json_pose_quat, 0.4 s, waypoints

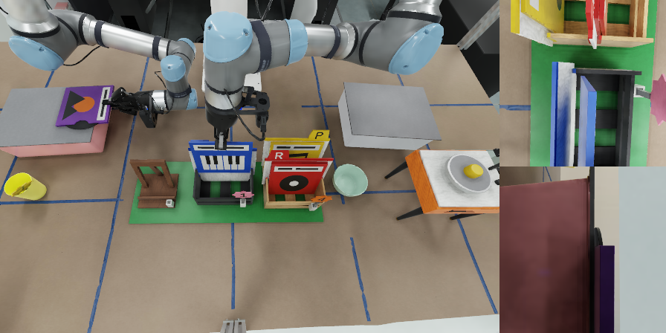R 264 -450 112, 6 -100 1, 0 1 100, 10. L 533 -28 252, 8 -11 -99, 100 -3 9, 6. Camera 853 14 801, -42 6 -91, 5 100 4
{"right": {"position": [0.264, -0.450, 0.112], "rotation": [0.709, 0.704, 0.020, 0.019], "gripper": 0.010}, "left": {"position": [0.533, -0.028, 0.252], "rotation": [0.069, 0.718, 0.693, -0.008], "gripper": 0.006}}

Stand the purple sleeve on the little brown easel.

{"right": {"gripper": 0.000}, "left": {"position": [0.535, -0.028, 0.209], "gripper": 0.000}}
